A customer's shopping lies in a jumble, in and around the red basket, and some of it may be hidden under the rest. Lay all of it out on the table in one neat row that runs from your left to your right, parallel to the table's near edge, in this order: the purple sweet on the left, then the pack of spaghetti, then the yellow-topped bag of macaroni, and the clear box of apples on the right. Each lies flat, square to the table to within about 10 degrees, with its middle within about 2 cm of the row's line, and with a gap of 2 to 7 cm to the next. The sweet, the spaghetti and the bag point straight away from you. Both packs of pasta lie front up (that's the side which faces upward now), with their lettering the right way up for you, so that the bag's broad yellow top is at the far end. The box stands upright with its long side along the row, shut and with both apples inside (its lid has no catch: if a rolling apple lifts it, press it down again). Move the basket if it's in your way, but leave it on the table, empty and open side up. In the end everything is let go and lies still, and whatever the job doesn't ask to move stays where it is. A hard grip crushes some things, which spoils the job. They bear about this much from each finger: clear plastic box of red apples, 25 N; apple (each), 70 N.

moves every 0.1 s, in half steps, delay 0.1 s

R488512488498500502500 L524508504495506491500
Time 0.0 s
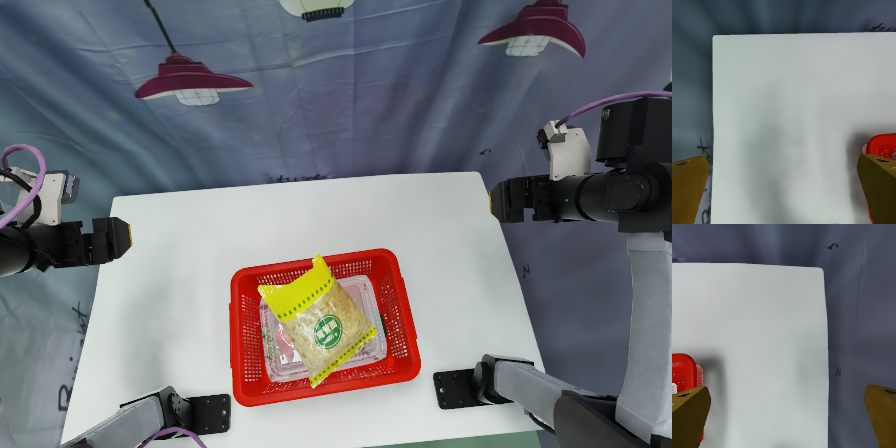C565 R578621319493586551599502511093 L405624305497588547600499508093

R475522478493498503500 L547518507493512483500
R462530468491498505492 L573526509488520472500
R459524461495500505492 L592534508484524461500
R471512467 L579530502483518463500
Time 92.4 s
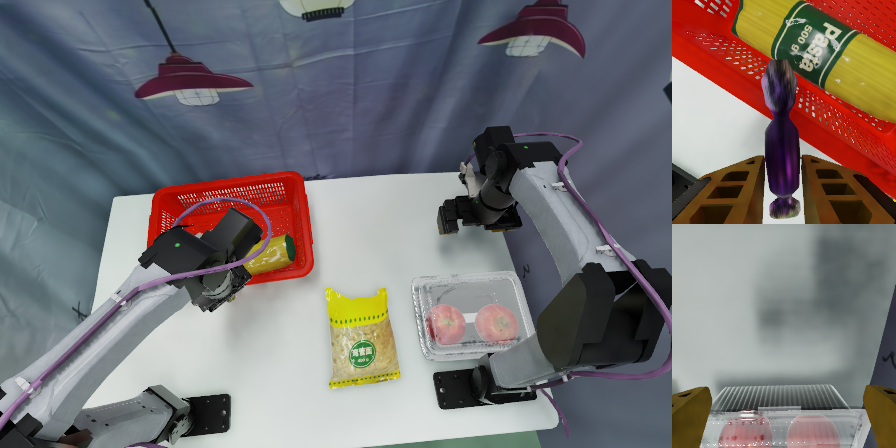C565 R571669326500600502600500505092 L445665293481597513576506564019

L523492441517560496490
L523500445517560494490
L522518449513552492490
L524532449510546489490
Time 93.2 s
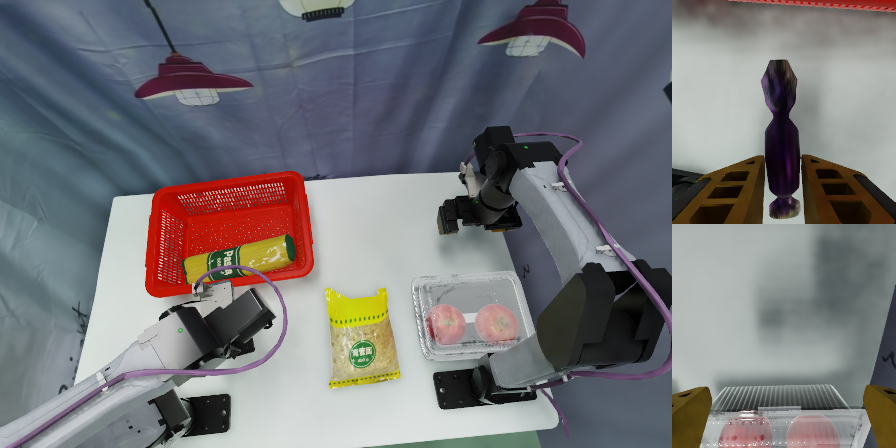C565 R571669326500600502600500505092 L449674272485597520597510524019

L528552488503524480490
L538552492504526476490
L537544494504524476490
L536538503502518476490
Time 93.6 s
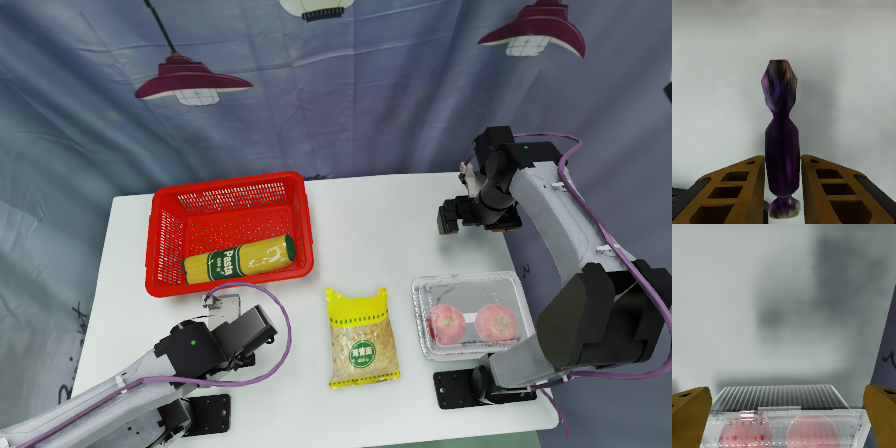C565 R571669326500600502600500505092 L448685268486597518598512515019

L539530512502512476490
L534532513499510478490
L530522513501508482490
L526518512501506482490
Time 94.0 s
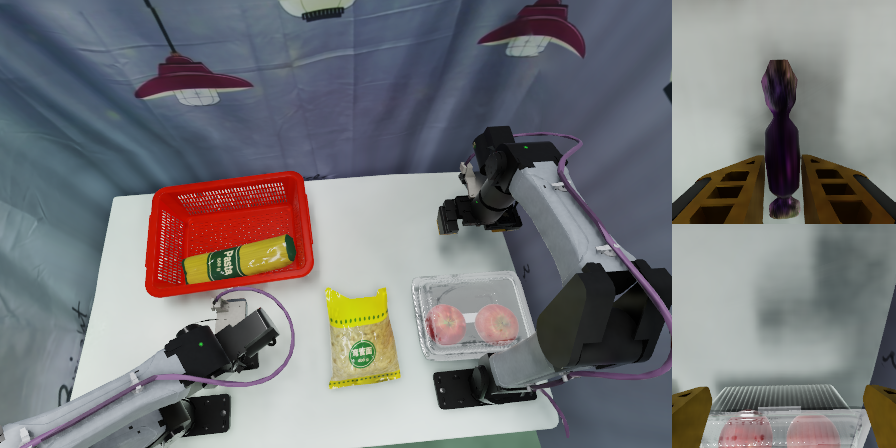C565 R571669326500600502600500505092 L449691268489598517599509511019

L526514512503506482490
L523516510501506482490
L523516510500506484490
L523510510500506484490
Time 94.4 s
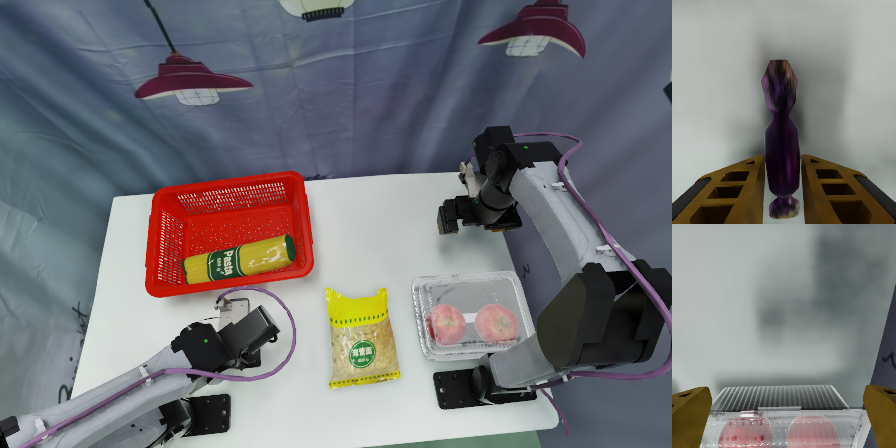C565 R571669326500600502600500505092 L449694269490598516599508511019

L523510508502506484490
L521510507502506484490
L519512505504506484490
L521506505504506484490
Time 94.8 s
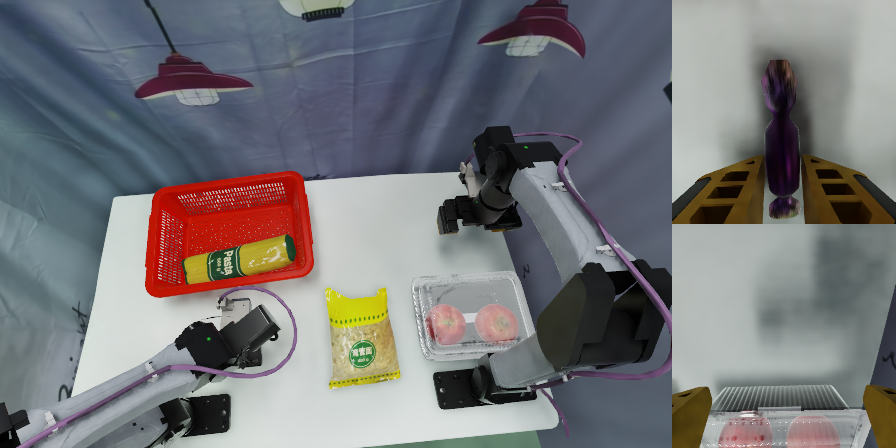C565 R571669326500600502600500505092 L450696269491598515599508510019

L521502507504506484490
L523496508504506484490
L521496507502506486490
L519496505502506486490
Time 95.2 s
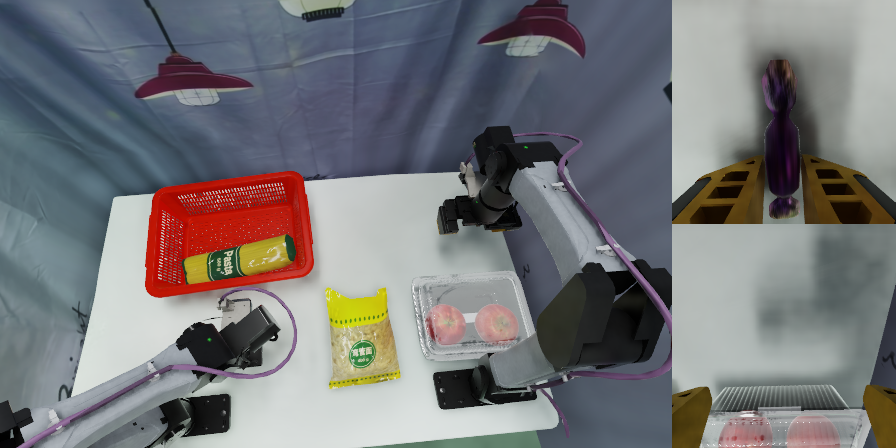C565 R571669326500600502600500505092 L450697269491598516599507510019

L519496505502506486490
L517496505504504488490
L514496504503502490490
L510496503503502492490
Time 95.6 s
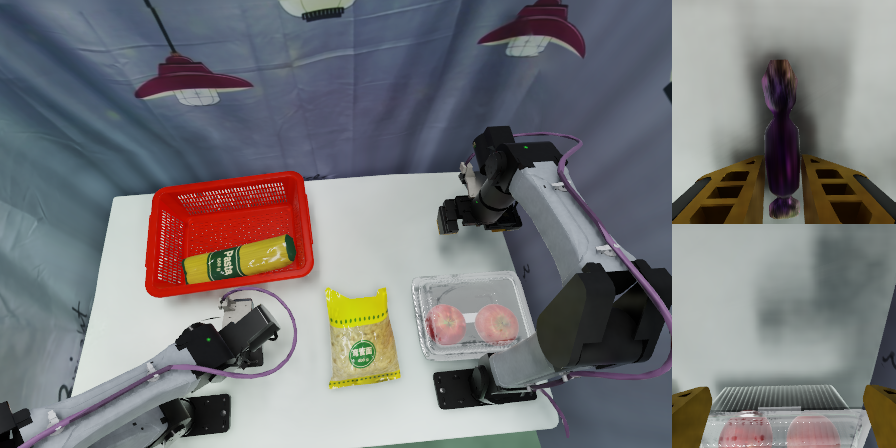C565 R571669326500600502600500505092 L451698269494599515600504508019

L506496503
hold
hold
hold
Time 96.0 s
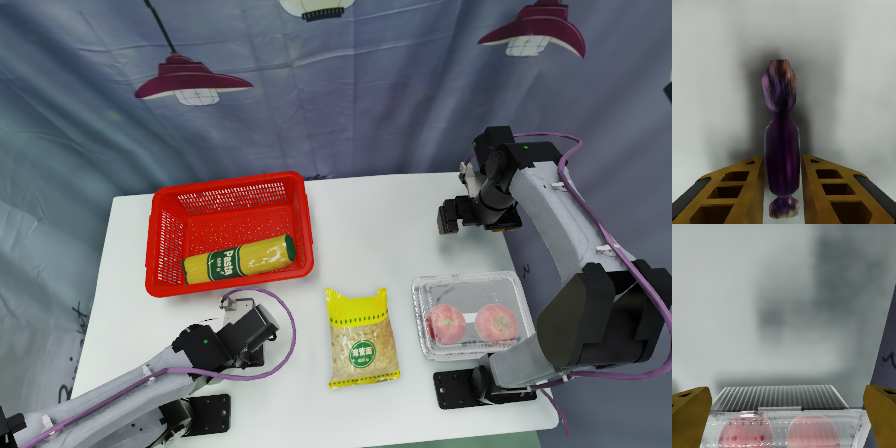C565 R571669326500600502600500505092 L452697270498599516600501507019

hold
L498500500500498502521
L498500500500498502521
L498500500500498500518
hold
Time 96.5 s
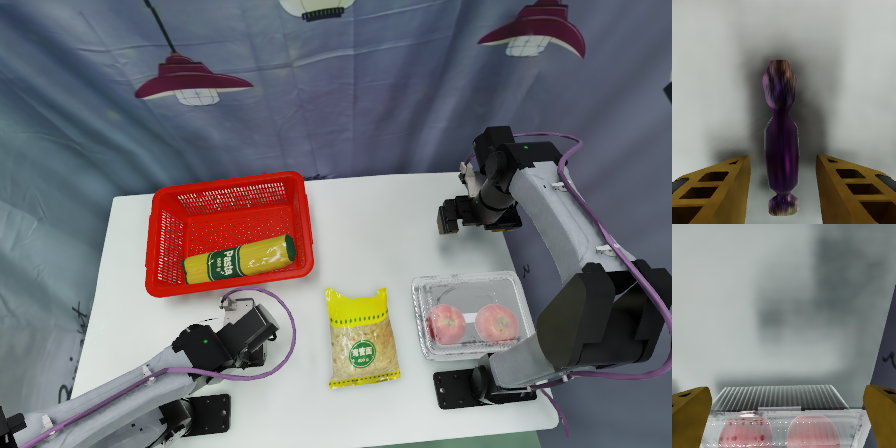C565 R571669326500600502600500505092 L452697270498599516600501507038

hold
hold
L500478498502500500500
L501456496504502501500
L500430498506508501506
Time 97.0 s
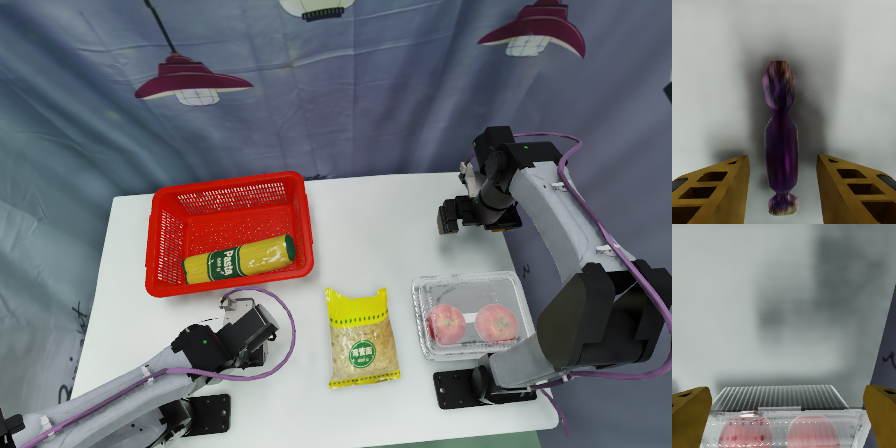C565 R571669326500600502600500505092 L452696270498599517600500507039

L500410500506512503506
L497406504505522505509
L491410505502530510506
L487416508502540512510
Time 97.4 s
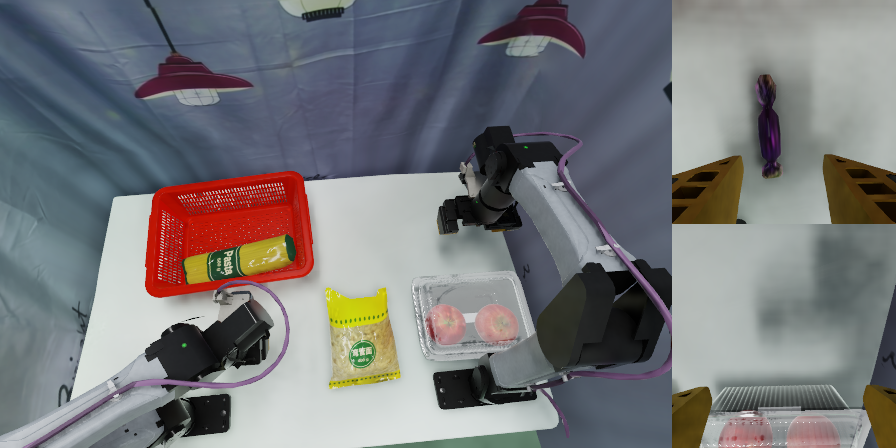C565 R571669326500600502600500505092 L455684271504597522600495503049

L486418514502546512507
L487420522502550510510
L492424525501554508507
L500432528501556506510
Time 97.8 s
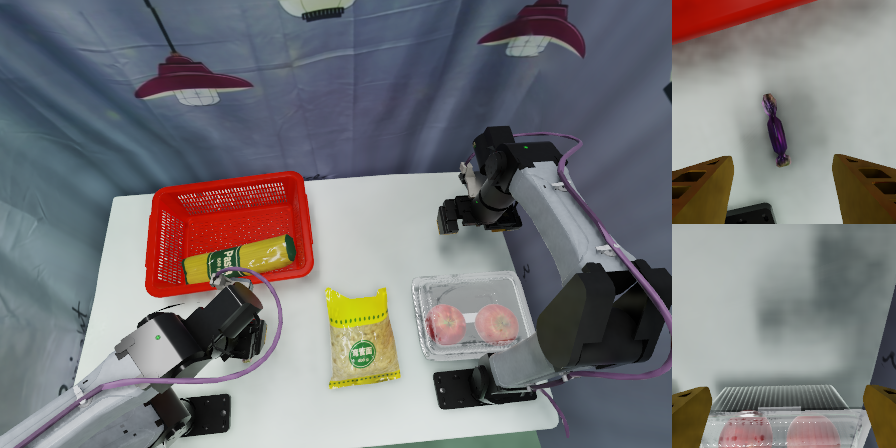C565 R571669326500600502600500505092 L454671276505597525599498485062

L505444531499558506506
L509460534497560506507
L513472534495560505500
L517480535495560503506
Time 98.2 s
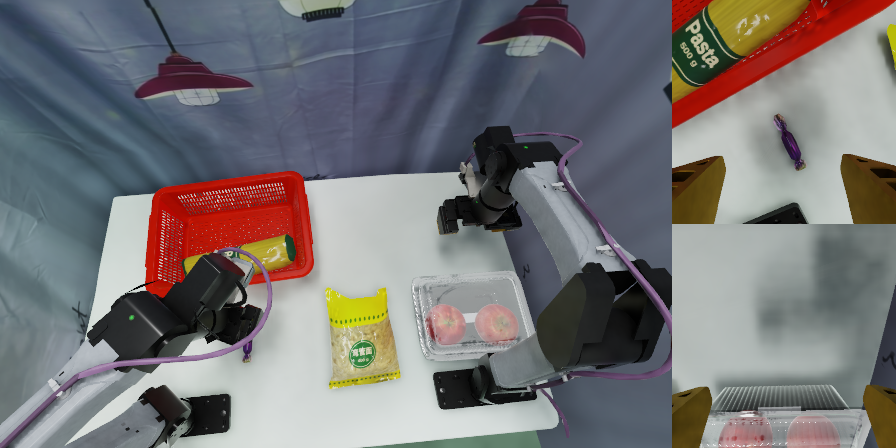C565 R571669326500600502600500505092 L453662283509596526593501464072

L520482539496560499500
L521484546498560498506
L523486550498560498500
L526488553499560496505
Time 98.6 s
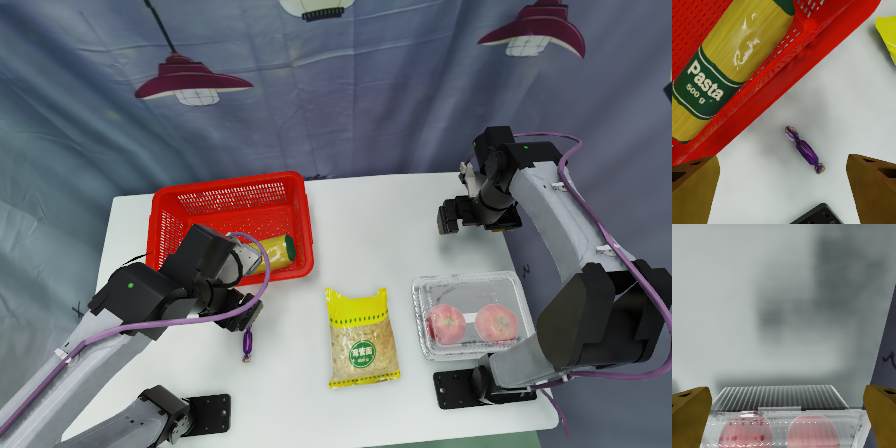C565 R571669326500600502600500505092 L453661290513597522582502443079

L528490555501560496500
L528492557501560494506
L530494557501560492500
L529496561501558492505
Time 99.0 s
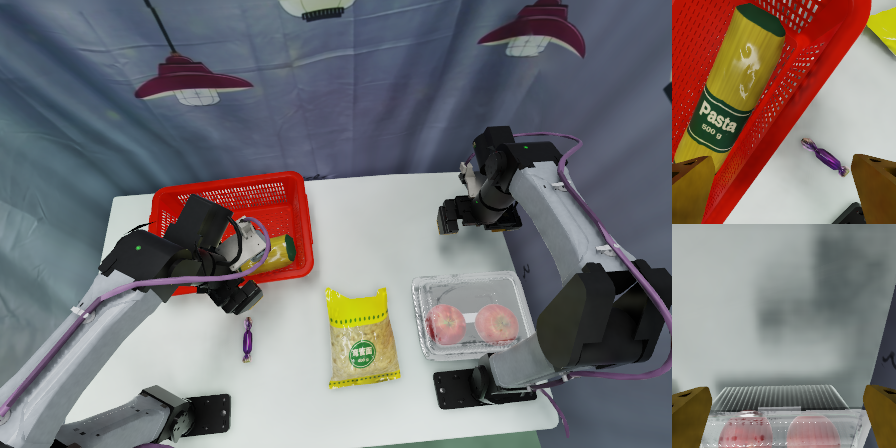C565 R571669326500600502600500505092 L454661298517597517566501425086

L529498561501558492500
L527502563501558492500
L527506563499556492500
L524506544499544494500
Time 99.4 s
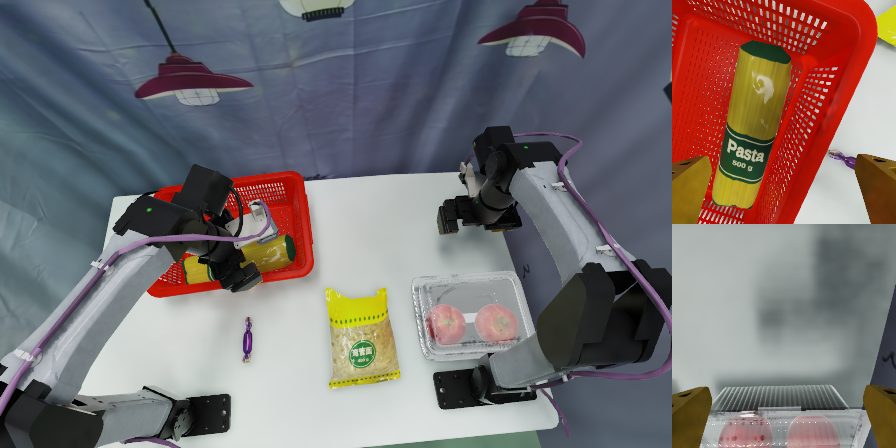C565 R571669326500600502600500505092 L456661310522597514547502412090

L521510534497538493500
L518512525497534493500
L516512529495530493500
L516514527495526495500
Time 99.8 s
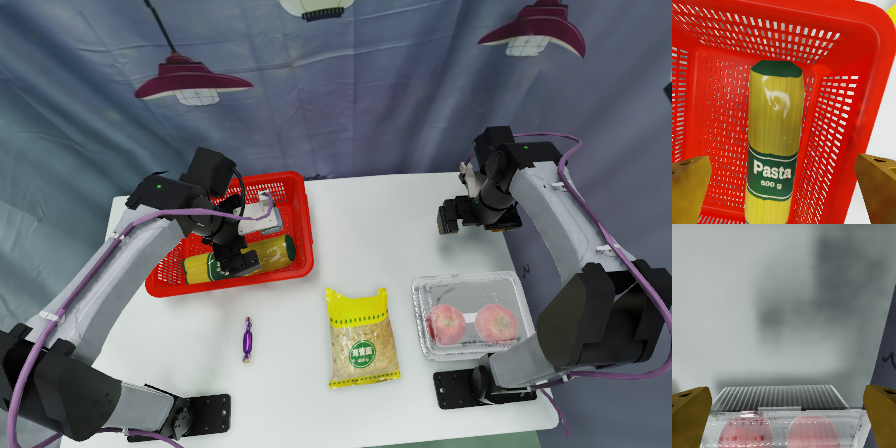C565 R571669326500600502600500505092 L457663317524596511532503405090

L515510519493522495500
L514510512493520495500
L513510510493518495500
L513512508491516495500
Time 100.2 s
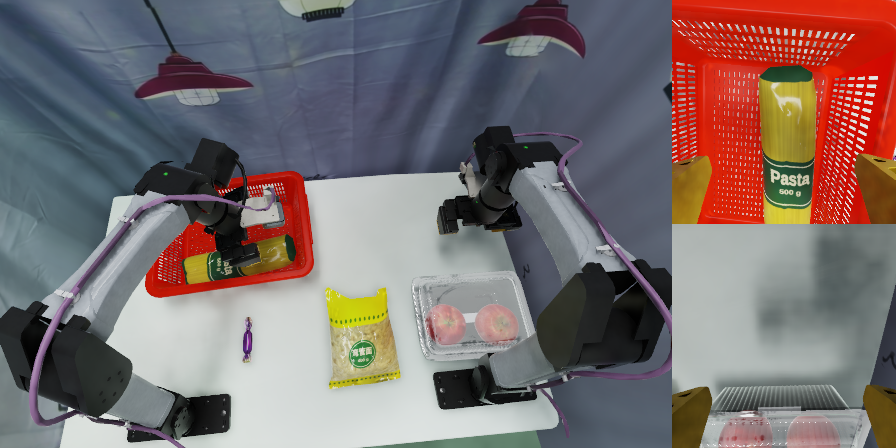C565 R571669326500600502600500505092 L458664321525596510524504403090

L513512508491516495500
L513512508491516495500
L514510504491512495500
L512506498491510495500
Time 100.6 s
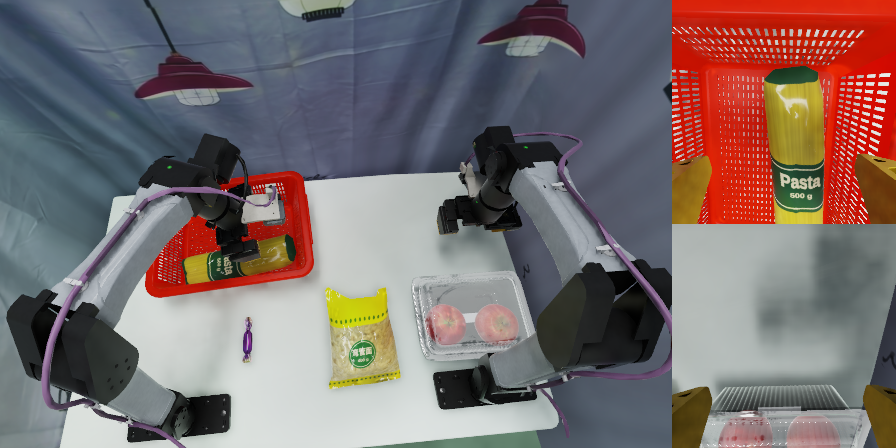C565 R571669326500600502600500505092 L458666323525596509519504402090

L513506494491506495500
L511504494491506495500
L511504494491506495500
L511504494491506495500
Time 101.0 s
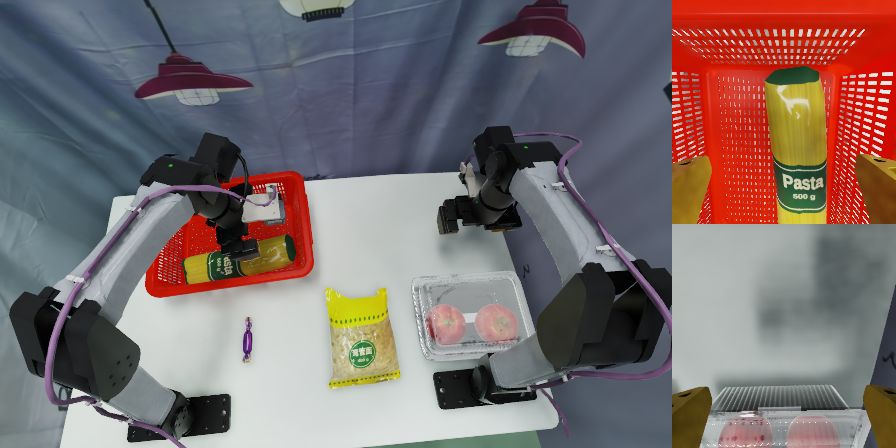C565 R571669326500600502600500505092 L458666324525596508517504402090

L511506494493504495500
L507506495494502497500
L503502496
hold
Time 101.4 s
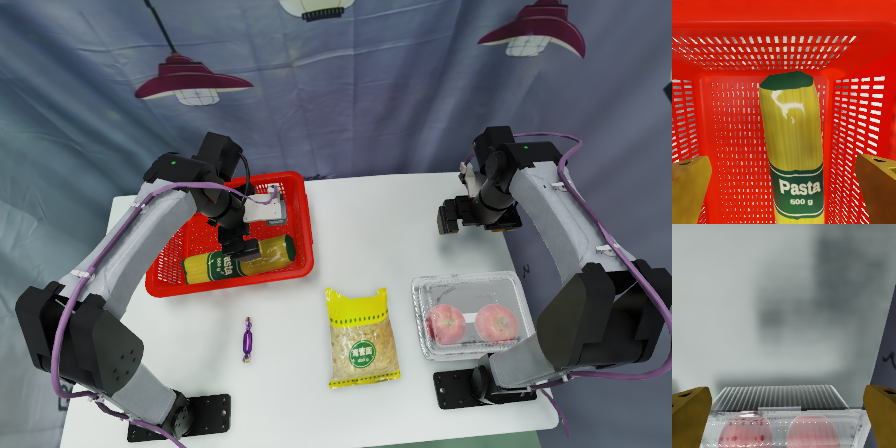C565 R571669326500600502600500505092 L459666323527596505515500401090

hold
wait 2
L508530501501500496500
L516558498501500492500
L516560498501500492500
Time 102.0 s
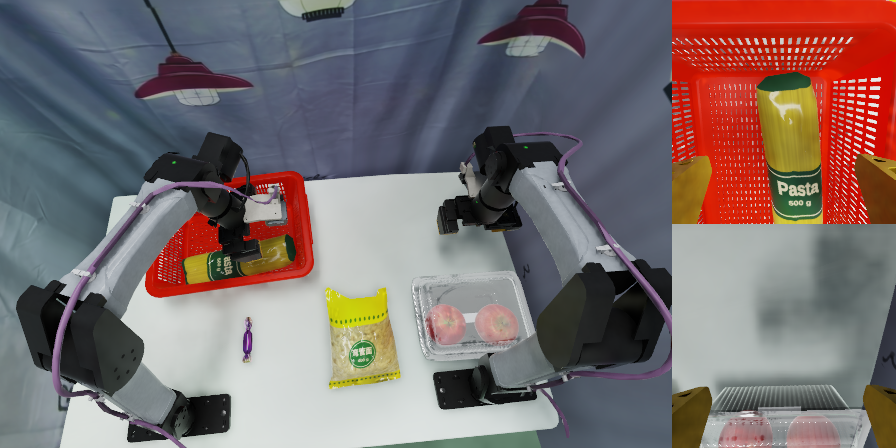C565 R571669326500600502600500505092 L459666323528596504515500401090

L520568503503500490500
L526570514510500487500
L524562514510500489500
L520560513507500491500
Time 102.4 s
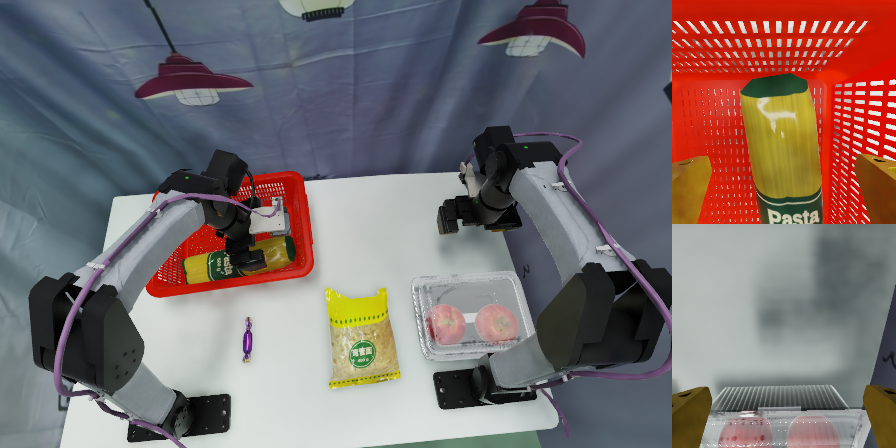C565 R571669326500600502600500505092 L461678320531595501514496401090

L517554519509498493500
L514558514507498495500
L510562512507498497500
L508556511505498497500
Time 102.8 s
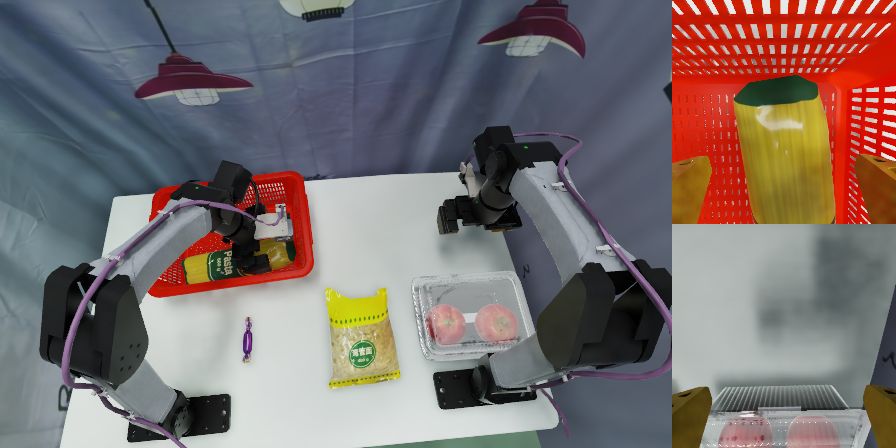C565 R571669326500600502600500505092 L462686322533594502514497401090

L504548511505498497500
L502542510
L501540506
L497540506
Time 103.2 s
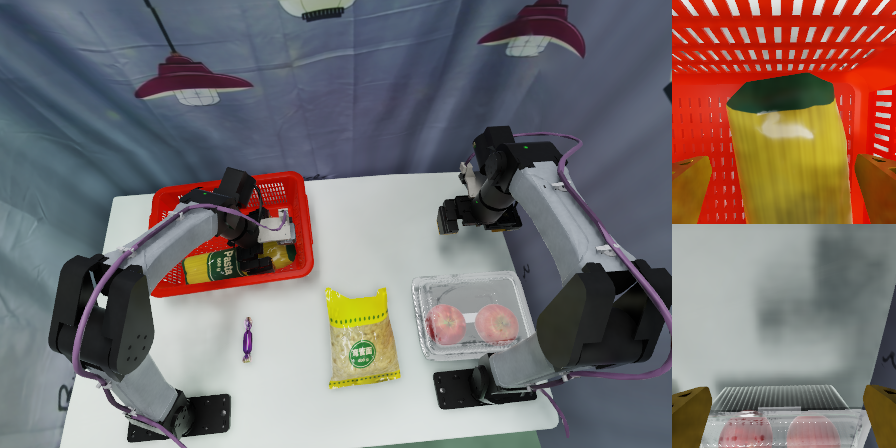C565 R571669326500600502600500505092 L462692323534594503514498401090

L493540505
L477536505
L465532507504496503500
L450528507503496507500
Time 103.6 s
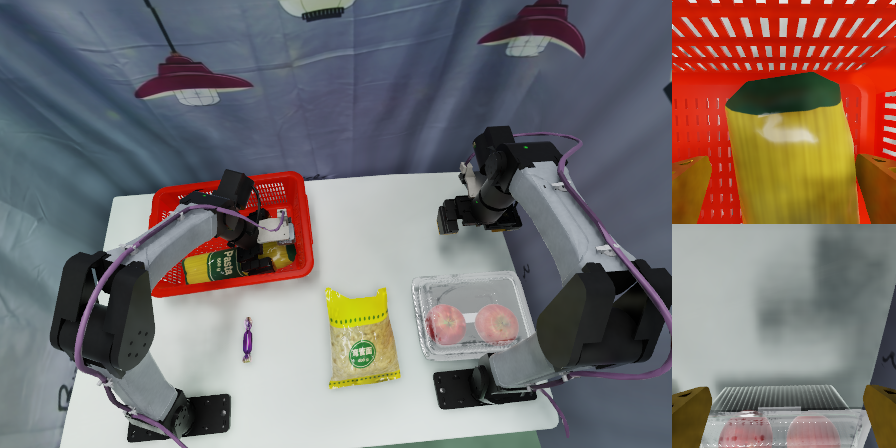C565 R571669326500600502600500505092 L462694323537593502515496401090

L436524508505494509500
L426520509504494511500
L420518506506494513500
L439514505506498511500
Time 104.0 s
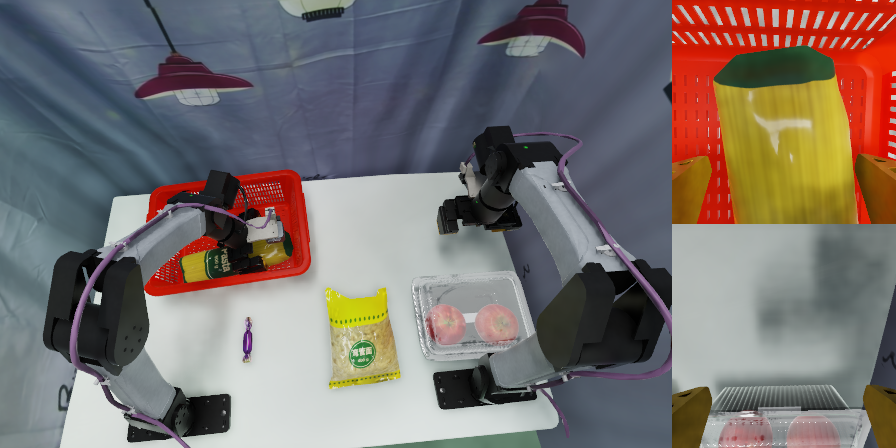C565 R571669326500600502600500505092 L456695324539592503518496402090

L447512500506500511500
L452508497506500511500
L448506494504498511500
L452506495504498511500
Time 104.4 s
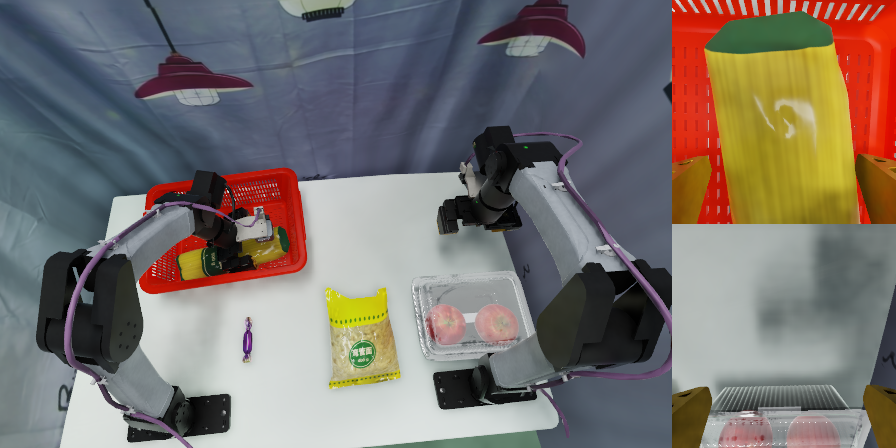C565 R571669326500600502600500505092 L450695325538592504520496402090

L456504493504500511500
L461502492504500511500
L461500492504500511500
L459500492505498509500
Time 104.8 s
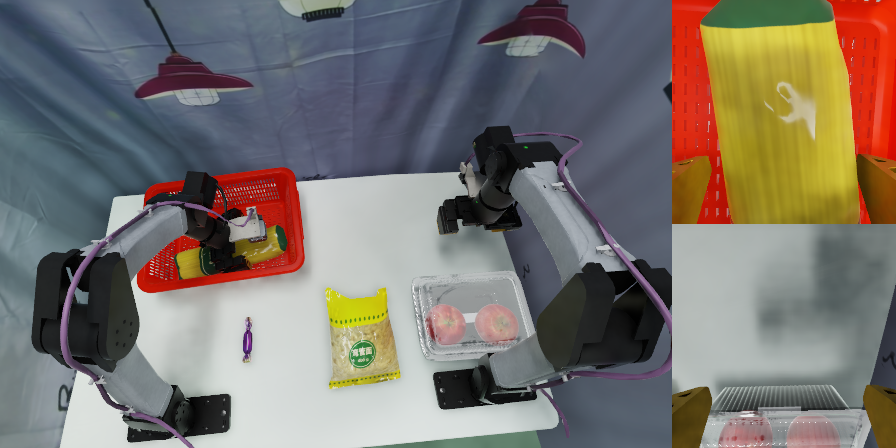C565 R571669326500600502600500505092 L446696325538592505520496402090

L459498492505498509500
L465498491505500509500
L473498492504500511500
L479496491504500511500
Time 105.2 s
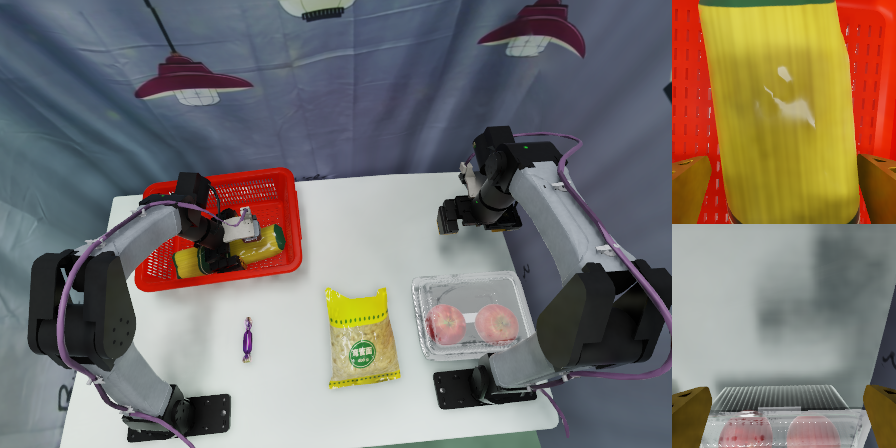C565 R571669326500600502600500505092 L443696325538592505521496402090

L479496491504500511500
L481496491505500509500
L481496491505498509500
L483498491503498509500
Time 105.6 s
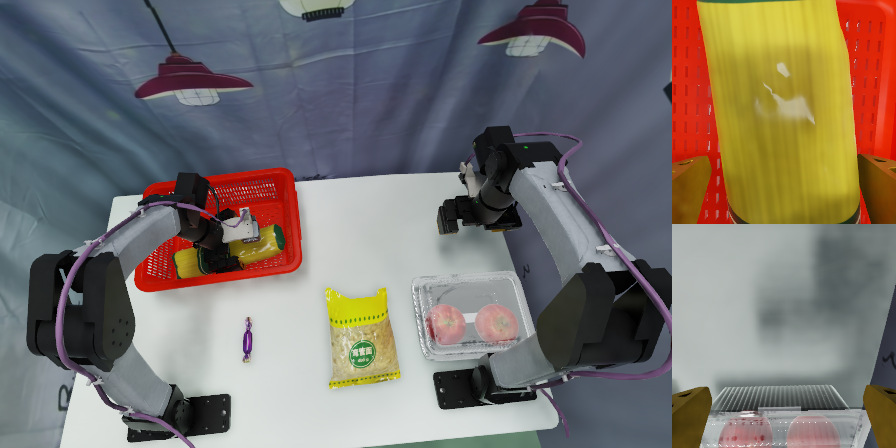C565 R571669326500600502600500505092 L443696325538593505521497402090

L487498494503500507500
L494500497
hold
hold
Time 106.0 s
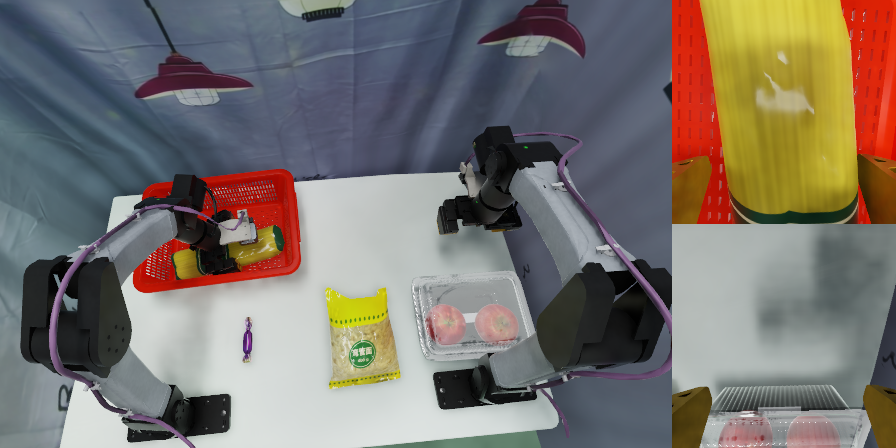C565 R571669326500600502600500505092 L441696324535594507521500402090

hold
hold
L502500498498500500460
L502500498498500500460
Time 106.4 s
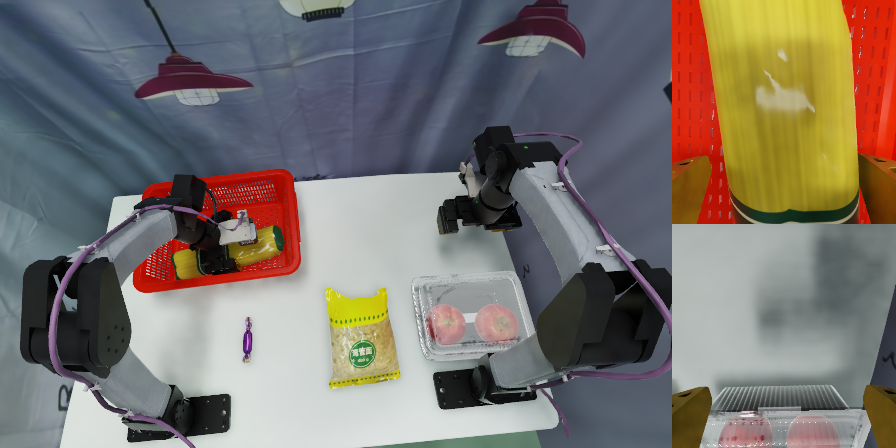C565 R571669326500600502600500505092 L440696324534594507521499402084

L501498506502500500460
L501498506502500500460
L501498506502500500460
L501474508
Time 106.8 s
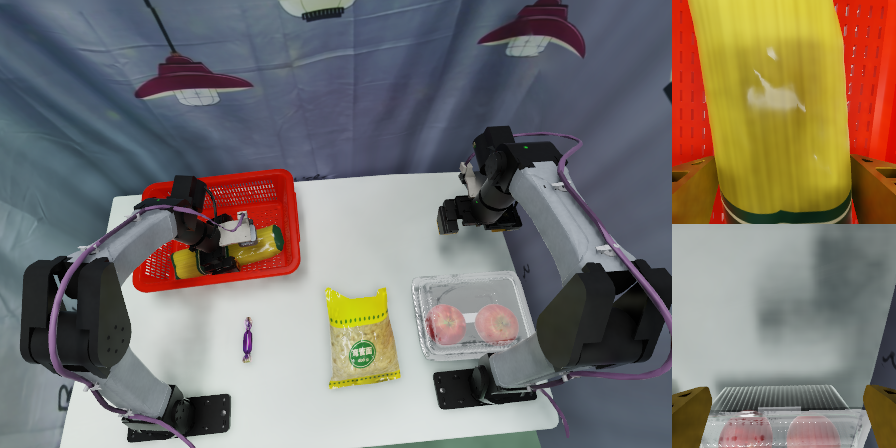C565 R571669326500600502600500505092 L440696323534594506521499402077

L500450510
L502420510
L506394513
L513366510505498495490
L520348503507496493490
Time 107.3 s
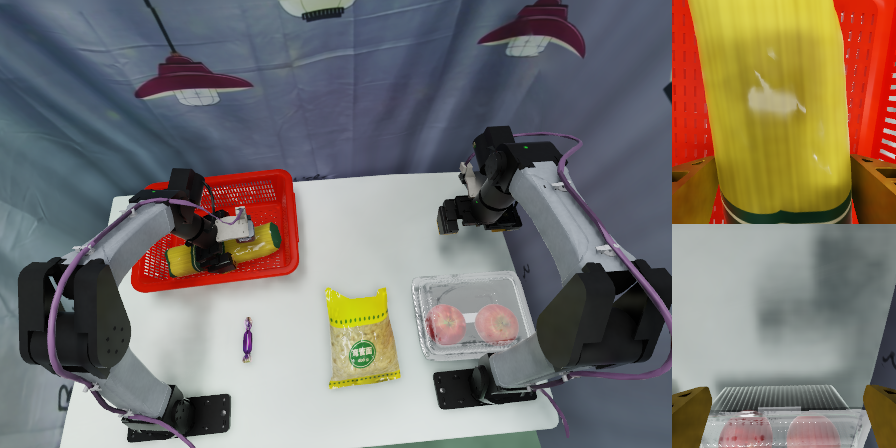C565 R571669326500600502600500505092 L439690324531595504521497402077

L524340491505494491490
L529340480503492490490
L538358463499486492490
L548374451497480491490
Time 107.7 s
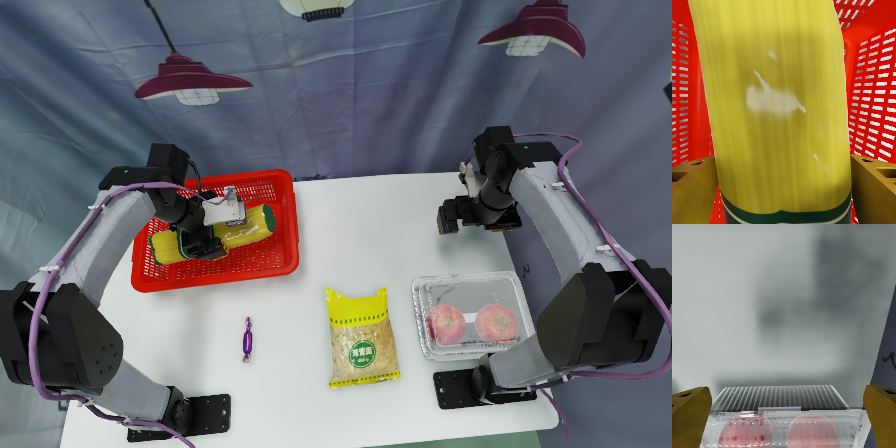C565 R571669326500600502600500505092 L439671325530595508523501403077

L553402441497470491490
L551422443499460492490
L551442445503454490490
L551462441502450490490
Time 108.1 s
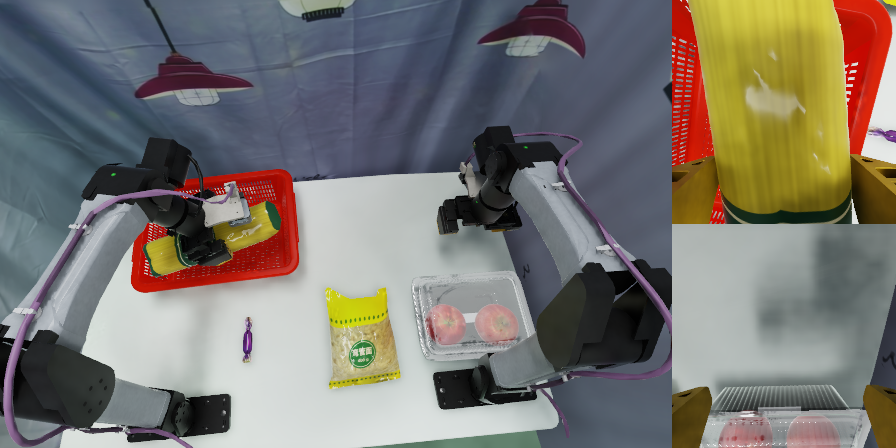C565 R571669326500600502600500505092 L445659317529595511534500406077

L553474447503448490490
L555474458507446491490
L555472468512444490490
L555472470516442490490
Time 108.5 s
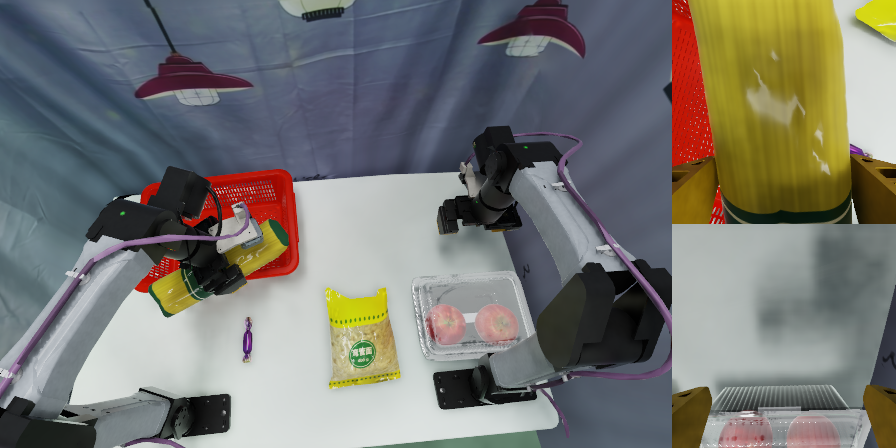C565 R571669326500600502600500505092 L452659303524596511552497415077

L553474472516440488490
L553474472516440488490
L550476475516440488490
L550478475516440486490
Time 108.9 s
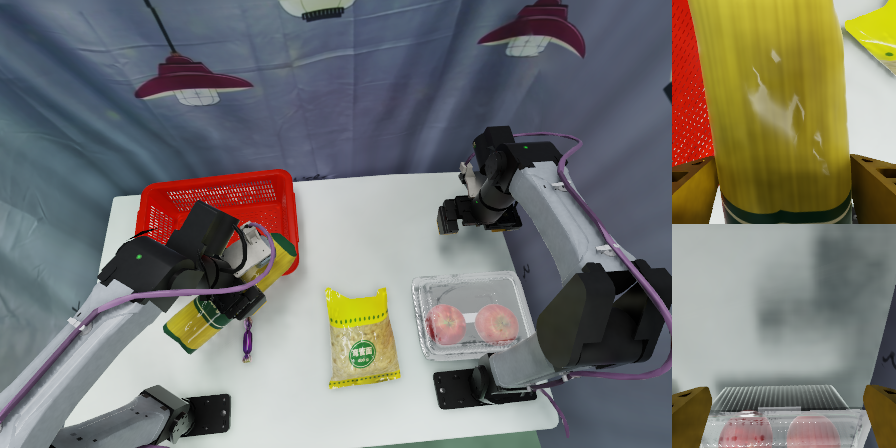C565 R571669326500600502600500505092 L458659293518597518569500428077

L546480475516438486490
L545480472516438486490
L543482472516436486490
L541484468516436486490
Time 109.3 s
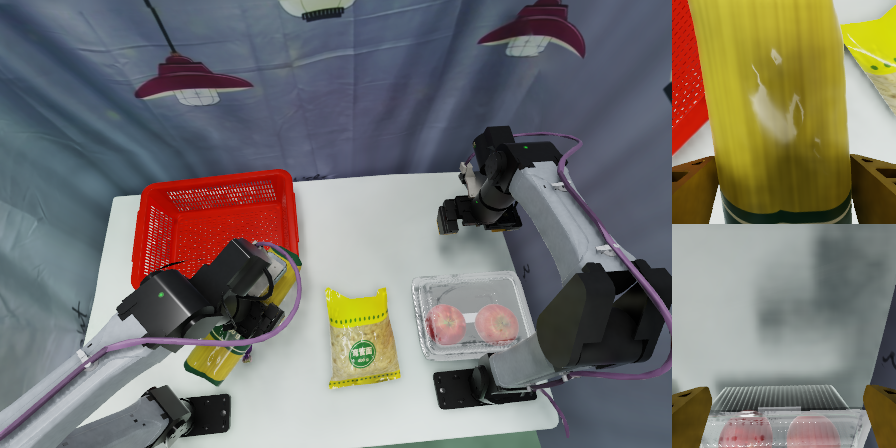C565 R571669326500600502600500505092 L464660284512597523583503445077

L536488465514436486490
L532490462512436488490
L526496463512434490490
L524502465511434492490
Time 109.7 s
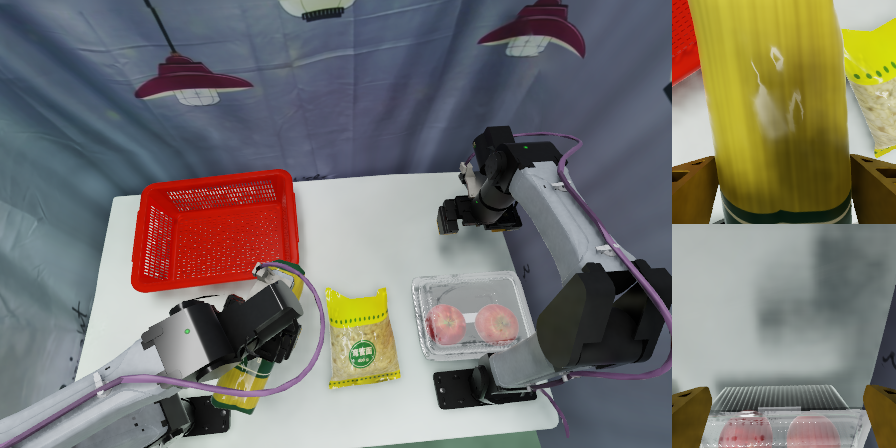C565 R571669326500600502600500505092 L470660275507595529594504465077

L521516471509436493490
L520524477509438495490
L519544483509450493490
L514564486509460495490
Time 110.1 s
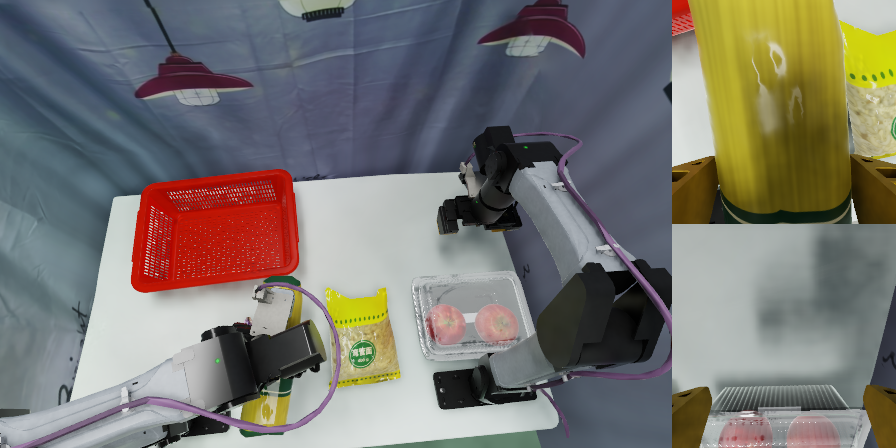C565 R571669326500600502600500505092 L474664269501595531599503488077

L515558494509470495490
L523560506511476492490
L532564515514480488490
L532558515514484488490
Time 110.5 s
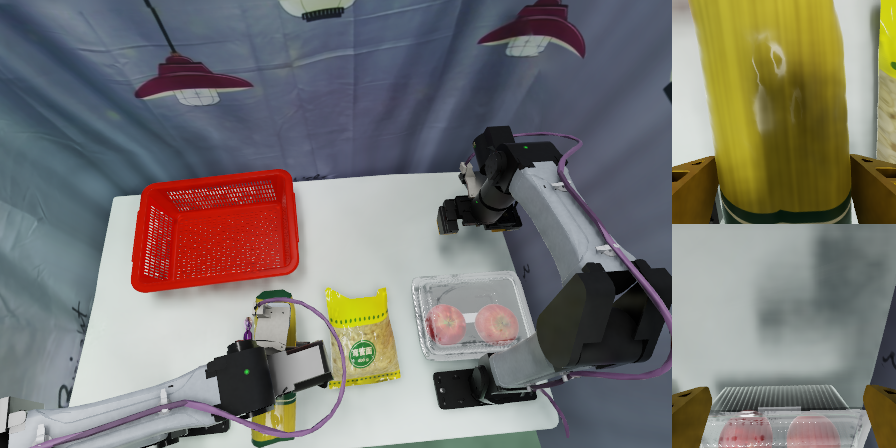C565 R571669326500600502600500505092 L472675265493595530600507501076

L529558525512486490490
L531554535512488488490
L529548549512492488490
L524540556512494490490
